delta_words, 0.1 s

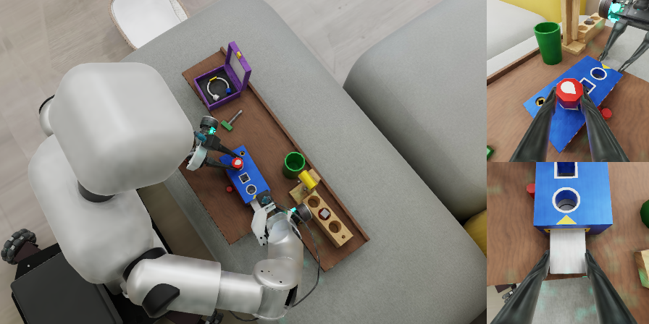R 45 1073 223, -32 75 58, 87 0 49, 36. L -20 1032 328, 91 33 -26, -27 -1 -96, 26. Camera 1145, 0 95 30, 100 0 0

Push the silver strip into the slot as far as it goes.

R left 1 up 1 tipaway 0 close 5 L tipaway 0 close 5
